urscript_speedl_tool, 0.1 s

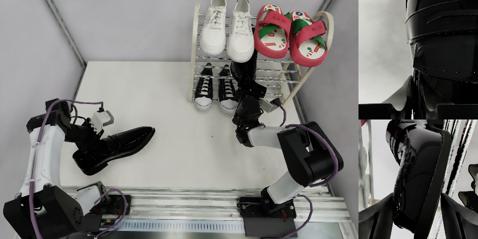R 257 630 558, 40 -7 92, 12 99 3, 49. L -312 720 319, 38 88 30, 62 0 -78, 4. Camera 861, 0 86 51, 100 1 0

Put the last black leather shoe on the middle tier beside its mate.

speedl(in_tool([-0.002, 0.021, -0.002, 0.00, 0.00, 0.00]), a=5) # right
rq_move(235) # right
speedl(in_tool([0.011, 0.011, 0.004, -0.17, 0.06, 0.29]), a=5) # left
rq_move(254) # left
